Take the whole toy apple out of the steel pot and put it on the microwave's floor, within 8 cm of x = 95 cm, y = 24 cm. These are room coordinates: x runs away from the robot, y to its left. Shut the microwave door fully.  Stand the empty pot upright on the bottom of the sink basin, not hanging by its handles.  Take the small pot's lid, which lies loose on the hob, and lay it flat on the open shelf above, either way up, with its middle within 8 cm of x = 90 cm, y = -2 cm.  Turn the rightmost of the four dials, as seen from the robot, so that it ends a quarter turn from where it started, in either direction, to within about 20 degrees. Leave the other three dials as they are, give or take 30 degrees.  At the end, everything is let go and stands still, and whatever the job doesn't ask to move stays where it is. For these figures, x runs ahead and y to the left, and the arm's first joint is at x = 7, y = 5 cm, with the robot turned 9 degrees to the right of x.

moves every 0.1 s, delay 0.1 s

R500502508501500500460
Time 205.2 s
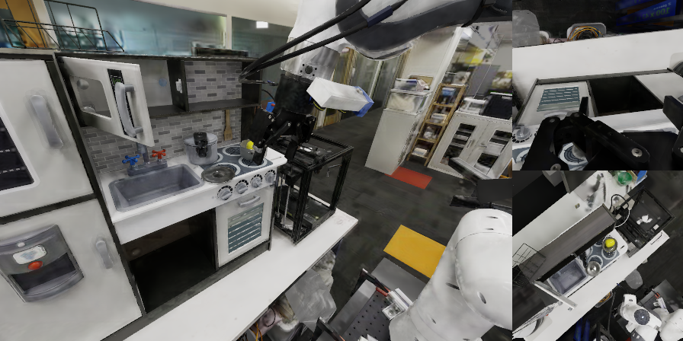C528 R511552352478597500422482440088e631500296

R499503516501500500460
R498508537503500500460
R497511552504500500460
R497513562505500500460
R497513562505500500460
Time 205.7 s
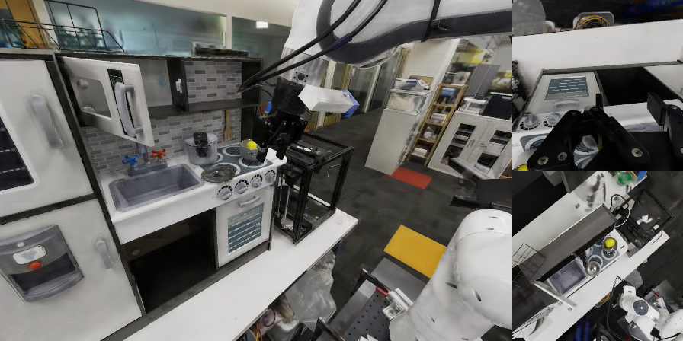C528 R510557371478597505422485439048e625498301

R497512563505500500460
R496512563505500499461
R496512564505500499470
R496512563505501500479
R497512563506501500488
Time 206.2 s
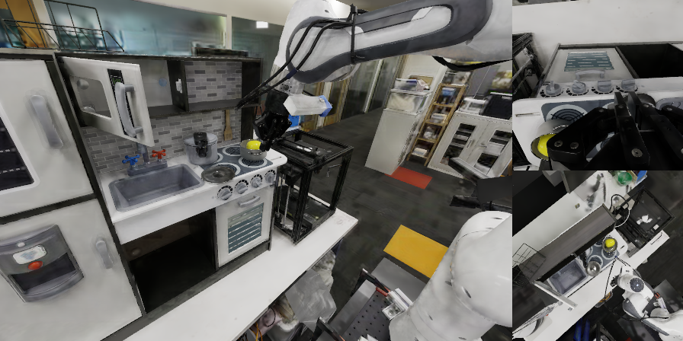C528 R509564404478597513422491439002e613496315

R498512563506500500500
R496514562505500500500
R497516563504500500500
R497517561505500499500
R496517558505500499500
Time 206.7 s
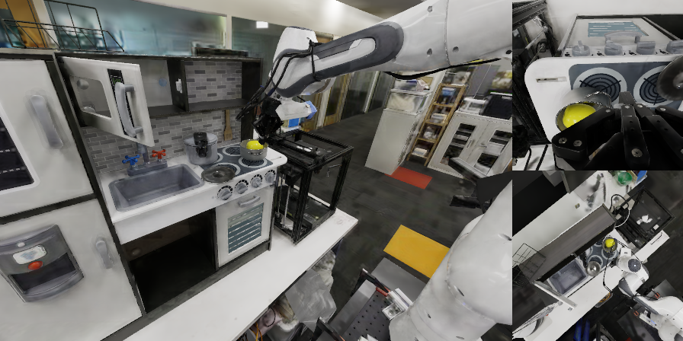C528 R508572436479595522421497438000e602498330

R497514546504500500500
R498512538
R499507523502500500500
R498504515
R499501506
